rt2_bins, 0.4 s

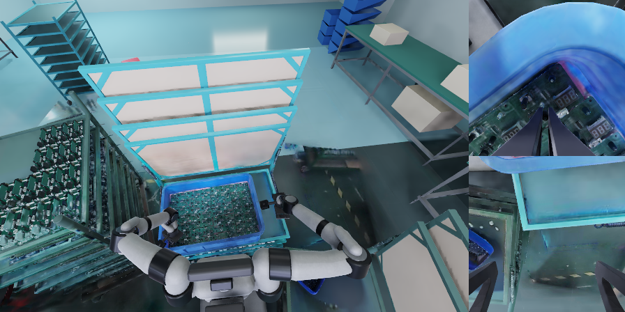R 314 -298 212, 3 -2 -100, 100 0 3, 89. L 237 310 45, -28 17 -95, 57 82 -2, 5. Camera -76 -41 1218, 61 -3 -79, -8 -100 -2

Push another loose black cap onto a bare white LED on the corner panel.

0 128 128 128 128 128 128 2 128 128 128 128 128 128 254
